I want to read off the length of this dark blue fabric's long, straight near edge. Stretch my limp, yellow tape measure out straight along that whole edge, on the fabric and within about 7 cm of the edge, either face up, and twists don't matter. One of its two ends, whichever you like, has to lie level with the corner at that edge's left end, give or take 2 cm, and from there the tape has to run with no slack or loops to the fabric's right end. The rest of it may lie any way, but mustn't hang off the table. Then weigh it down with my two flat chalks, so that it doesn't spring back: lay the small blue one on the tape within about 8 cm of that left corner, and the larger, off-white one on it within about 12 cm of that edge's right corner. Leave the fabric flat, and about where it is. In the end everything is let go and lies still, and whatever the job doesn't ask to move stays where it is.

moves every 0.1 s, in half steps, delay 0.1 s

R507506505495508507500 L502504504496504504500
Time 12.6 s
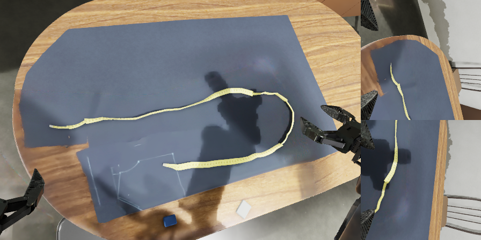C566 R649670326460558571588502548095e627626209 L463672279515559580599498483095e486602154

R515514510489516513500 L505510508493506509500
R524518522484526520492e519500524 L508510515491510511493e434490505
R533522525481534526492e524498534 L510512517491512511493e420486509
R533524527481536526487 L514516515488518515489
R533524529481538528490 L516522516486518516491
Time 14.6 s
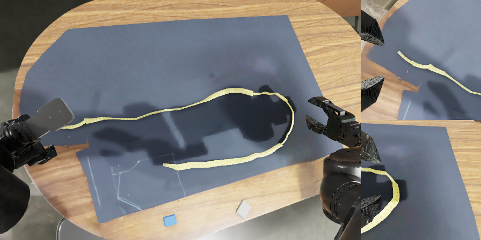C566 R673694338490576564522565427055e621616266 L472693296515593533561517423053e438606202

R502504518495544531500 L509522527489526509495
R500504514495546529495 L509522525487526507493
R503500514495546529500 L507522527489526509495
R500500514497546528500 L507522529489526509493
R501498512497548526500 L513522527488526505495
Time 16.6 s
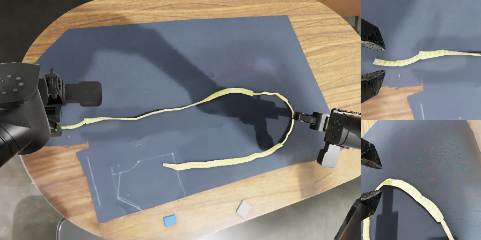C566 R677705333516588544402511515038e634569294 L478706308512599502513500401035e443607235

R500506504506548515500e500496500
R500506502503538512500e488502505
R492506503503524508500
R494502501502512504500
hold
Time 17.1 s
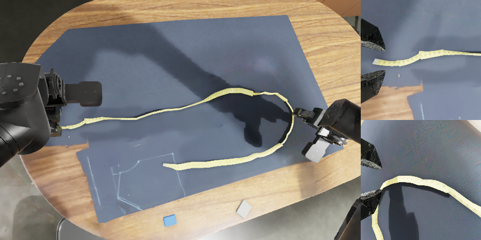C566 R677706333521589541411500546037e635568293 L478706308512599502513500401035e443607235

hold
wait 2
R500504504 L498504498
R501508506 L496508498
R500512504 L494512497
R500512500e471520507 L494512497
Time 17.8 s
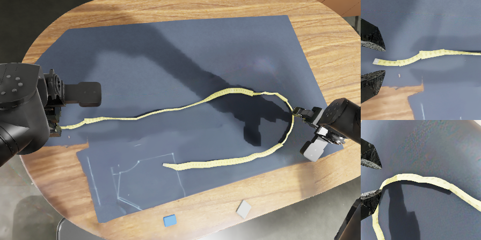C566 R677707334521589541412500547037e635569293 L477707308512599502513500401035e443608235

R500514500e465524508 L494512497
R496514504 L494510499
R498514502 L494510499
R500512502 L496510498
R498512502e478520502 L496510498
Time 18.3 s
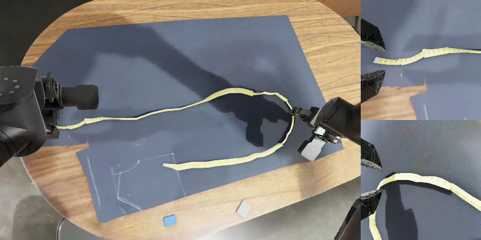C566 R677710335522589541412500547037e631573294 L476710307512599502513500401035e443608234

R496512504e476522503 L494512499
R496514504 L492512497
R498510500 L494508499
R500510498 L496506500
R498512498 L498508502
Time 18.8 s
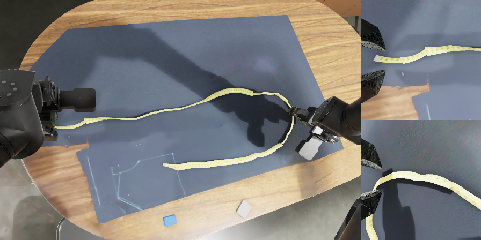C566 R677712336522589541412500547037e629576294 L475712306512599501513500401035e443608234

R498514498e486518498 L500510502
R498514496e484518498 L500510502
R496512498 L498510502
R498512498 L498510500
R500500500 L500500500
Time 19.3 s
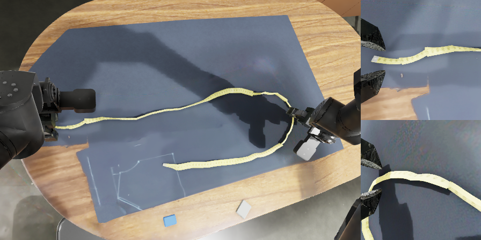C566 R677714336522588541412500547037e627579293 L475714307513599502513500401035e444609234

R500500500 L500500500
hold
hold
hold
hold
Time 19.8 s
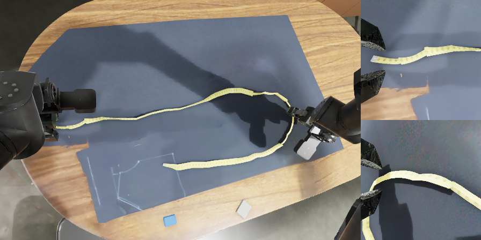C566 R677714337521589541412500547037e627579293 L475715307513599502513500401035e444609234

hold
L498504500
L498506500
L500500500
hold
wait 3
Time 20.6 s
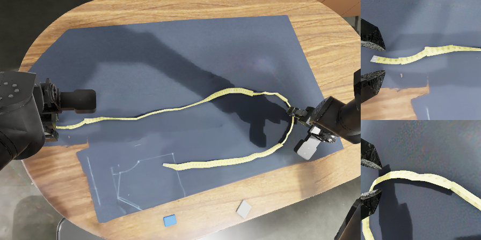C566 R677714337521589541412500547037e627579293 L475715307512599502513500401035e444609234

R500498500502500500477 L500496500500500500478
R500494500502500500477 L500492500500500500478
R498496500500502500468 L498494498500500500469
R496498500500502500478 L496498498500500500479
R496500500500500500488 L496498498500500500489
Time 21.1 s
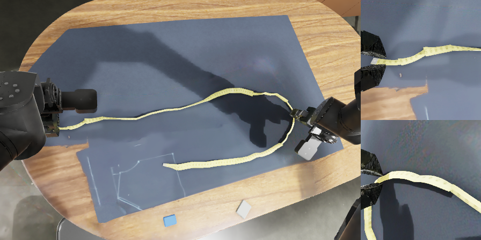C566 R678713336522588541412500547008e627579294 L476714307513599502513501401007e444609234

R496498502
R496498502
R496498502
R496498504
R496498504
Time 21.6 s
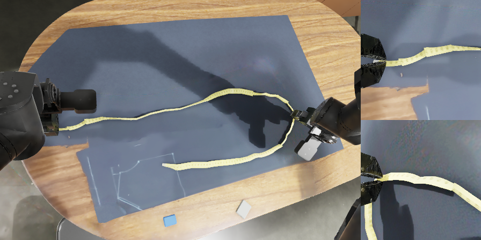C566 R678713336522588541412500547004e627579294 L475714306513599502513501401003e444609234

R498498504
hold
hold
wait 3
R495478507498498498497 L504480498
R489458511496496496497 L505460493
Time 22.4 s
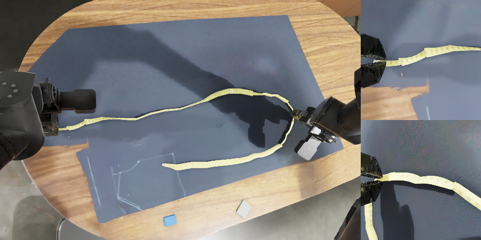C566 R677713336522589541412500547004e626577294 L476713306513599502513500401003e443609233

R475428533491490489497 L511452487500498500497
R464410544486486485497 L516454480
R447392566484480482497 L525468471500498500497
R443384572480476478497e445394516 L526478465502496500497
R438380579478474478497e456398507 L530484459
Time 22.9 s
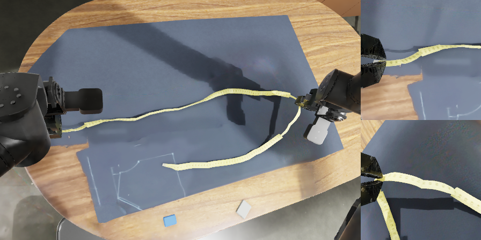C566 R670694343529591531408517536003e615561300 L479703301513599502515500401003e440606230

R437380583480478482497 L528484461500496500497
R435380585480476482497 L530484463
R439382583478474480497 L530484463500496498497
R444384578476472480497e486480498 L530486459500496498497
R444390578474470483497e496512500 L530486459500496500497
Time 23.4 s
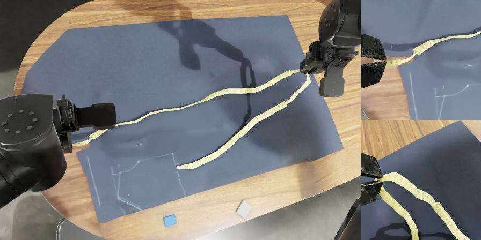C566 R656666359541590516409540509003e604546300 L487699292513599502519500402003e439607225

R457412569474468487497 L532486458502496500497
R472436555474464487497 L534490456500496498497
R491472531472462487497 L529496455
R502494522475460489497 L526496461500498500497
R520524500475458491497e494506499 L526500461
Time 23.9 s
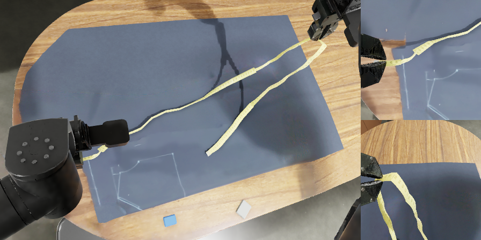C566 R649646372548587508416548474003e602559300 L493696283514599503522500402003e439608221

R525534491473458495497 L526502463500498498497
R546534479475458495497e506450501 L524506465
R558544478479458494497 L523506467
R576558460477458494497 L521508470500498500497
R580568459479458494497 L521510470
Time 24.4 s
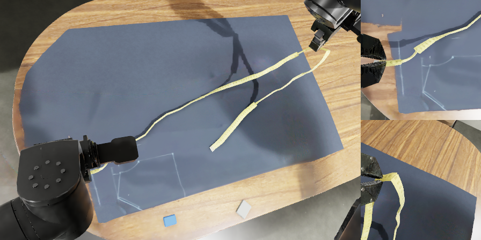C566 R659656371550586511442543431003e603554300 L498696274514599503524500403003e440609216

R585576453479458494497 L519510470
R585580453479458494497 L519510470498498498497
R591584446479458492497 L519512470
R591586446481458492497 L519512472
R590586442481458490497 L517512472e515514472
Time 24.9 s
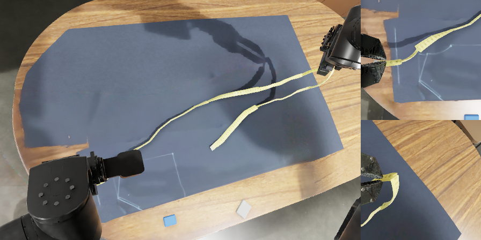C566 R678674363549585519478533408003e613558300 L502699267514599503525499403003e442611213

R590584442481458490497 L517510472e517514470
R591580434479456488497 L518516466498498498497
R595576425481456488497 L517518470
R597572407480458486497 L515520474
R598566397480458486497 L515522472500498500497
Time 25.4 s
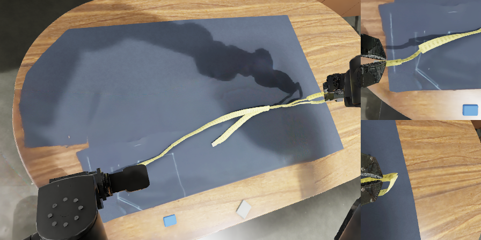C566 R698693351548584527520519404003e624573296 L505702261515599503526499403003e445613207

R592554384480462486497e539554470 L517526470
R591544378482464486497 L515528472
R578534383485470488498 L512528479
R571526390485476490497 L512524481498498500498e520512476
R552518418489484491498 L508518485e518510478
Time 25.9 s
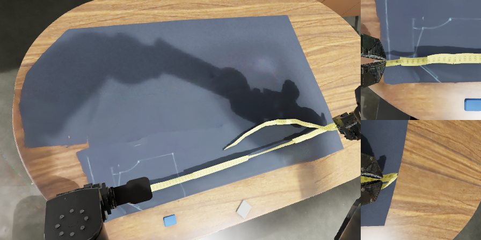C566 R717704327547583532552504415003e632585289 L508708255515599503526499404003e448615203

R544510437491488493498 L505514487
R527504467495494494497 L495510494
R520498482 L494506501
R513494495 L490504501
R512494497 L490504501
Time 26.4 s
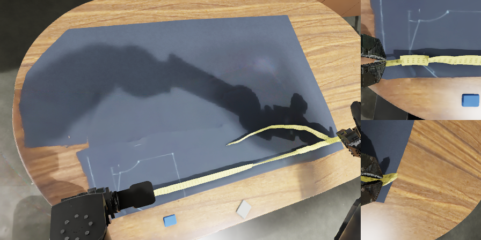C566 R722707318546583532558498419003e634589286 L511709253516599502527498404003e450617200

R512494497 L490504501
R512494497 L490504501
R512494497 L490504501
R512494497 L490504501
R512494497 L490504501
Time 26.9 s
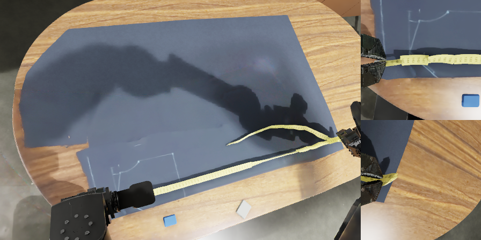C566 R722707318547583532558498419003e634589286 L511709253516599502527498404003e450617201

R512494497 L490504501
R512494497 L490504501
R512494497 L490504501
R512494497 L490504501
R512494497 L490504501
R512494497 L490504501
R512494497 L490504501
R512494497 L490504501
R508490515 L498504502
R504486536502500498498 L507504505
R497480565504498500498 L511504505
R494480577504498500498 L513504505
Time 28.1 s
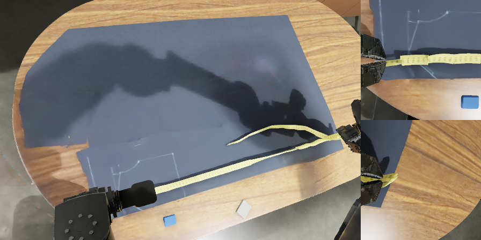C566 R722705322547582532558498419003e634589287 L512710254515599502527498404003e451618201

R493478585504498500498 L515504504
R491478587506498501498 L517504504
R499492542 L508504501e515508492
R510508497500500498498 L502506498e510504485
R518526442 L491508493
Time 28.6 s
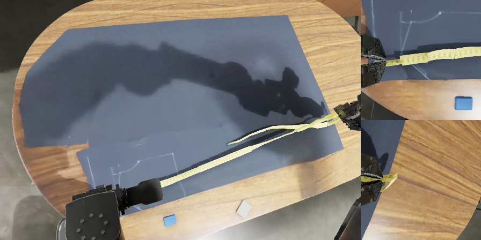C566 R719702339546581536560502420003e636588286 L515710255515599503527498404003e454620202

R522528421496502498498 L485508494
R522528405494504499498 L479508494
R519522412494502499498e485522494 L481508492
R514514428e485520496 L483510494
R514508442494498497498 L487510493
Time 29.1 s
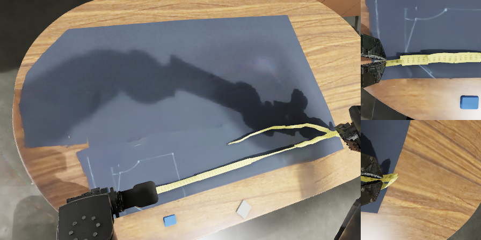C566 R723708322546582533558500419003e635592284 L512712253516599502527498404003e453619199

R509504469 L490508497
R506502485 L492504499
R504498498 L492502501
R504498498 L492502501
R506498497 L494502501
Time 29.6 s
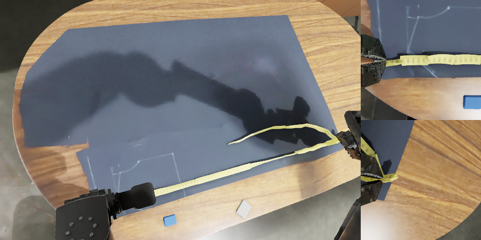C566 R723709316547583532559498419003e634593284 L512713253516599502527498404003e453618199

R506498497 L494502501
R506498497 L494502501
R504498500 L496502500
R504498500 L496502498
R504498500 L496502498
R504498500 L496502498
R504496500 L496502500
R504496500 L496502500
R504498500 L496502500
R504496502 L496502500
R504496502 L496502500
R504498502 L496500500
R504496502
R504496500
R504498500 L496502500
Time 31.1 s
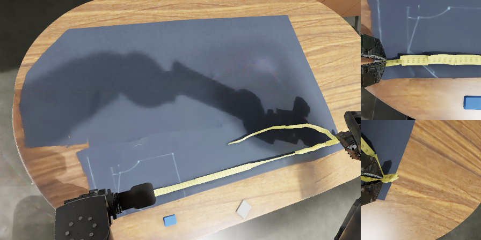C566 R723709316546583532559498419003e634593284 L512713253515599502527498404003e453618198

R504496504 L496502500
R504496502
R504498500 L496500500
R504498500
R504498502 L496502500
R504496500 L496502500
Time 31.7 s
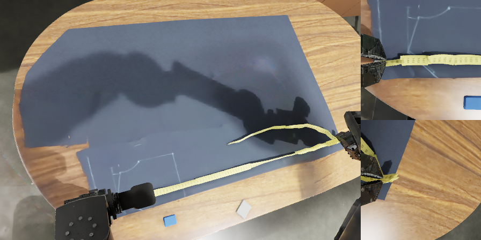C566 R723709316546583532559498419003e634593284 L512713253515599502527498404003e453618198

R504496500
R504498500
R502496504
R504496502
R504498502
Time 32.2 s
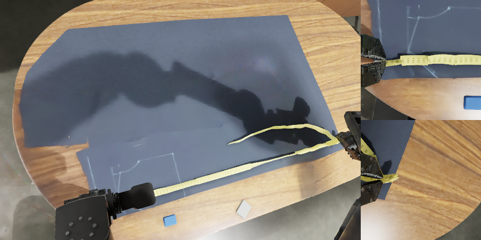C566 R723709316547583532559498419003e634593284 L512713253515599502527498404003e453618198

R504498502
R504498500
R504498498
R504498498
R504498500
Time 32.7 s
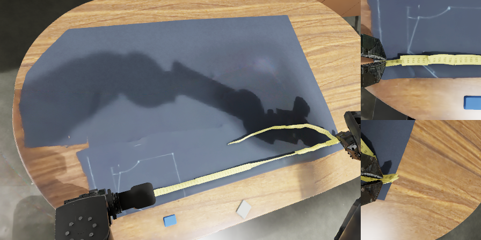C566 R723709316546583532559498419003e634593284 L511713253515599502527498404003e453618198

R504498500
R504498500
R506498499501520510498
R508496499501540524498
R509492509503546526498
R509492511502542522498
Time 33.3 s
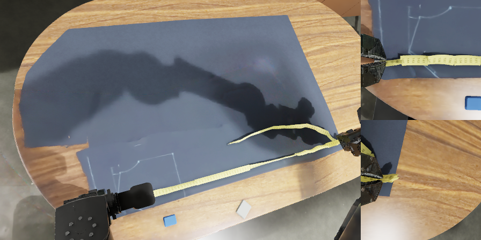C566 R724710315543588522543502410003e639590283 L511713253515599502527498404003e453618198

R507494509503524512522 L500498500502500500522
R507494507504506504522 L500498500502500500522
R500500500500500502518 L500500500500500500518
R492504503500500502507 L506498503500500498507
R494504501 L506498501
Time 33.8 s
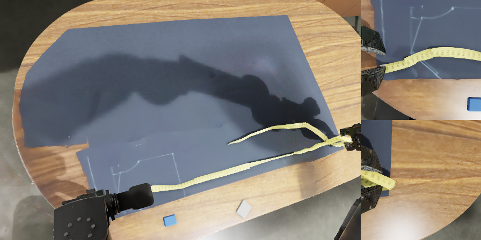C566 R726708316540590518530505405022e646588280 L510713253514599503528499404022e453618198

R492504499 L506498499
R490504503 L506498499
R494502503 L504500500
R496500502
hold
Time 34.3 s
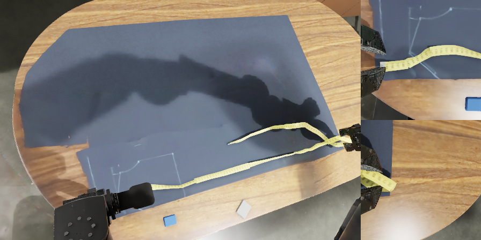C566 R725709316540590518530505405023e646588280 L511713253515599503527498404023e453618198

hold
hold
hold
hold
hold
